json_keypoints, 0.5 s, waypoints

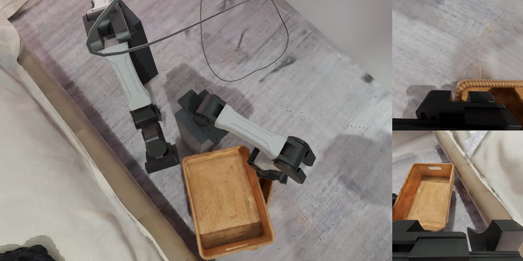R 198 275 349, 28 63 -72, 91 -41 0, 55. L -96 556 75, -20 43 -88, 85 53 6, 6. Camera 172 411 1252, -15 -17 -97, -75 66 0
{"right": {"points": [164.9, 199.6, 435.9, 164.0, 290.5, 349.1, 232.5, 260.2, 349.0]}, "left": {"points": [-72.2, 505.0, 181.3, -85.1, 563.1, 76.3, -107.1, 549.4, 74.6]}}

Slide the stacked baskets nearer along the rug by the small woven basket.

{"right": {"points": [164.8, 199.8, 435.5, 164.4, 290.9, 349.0, 232.1, 260.5, 348.5]}, "left": {"points": [-71.5, 506.5, 184.7, -83.0, 563.6, 79.4, -100.1, 553.3, 77.6]}}
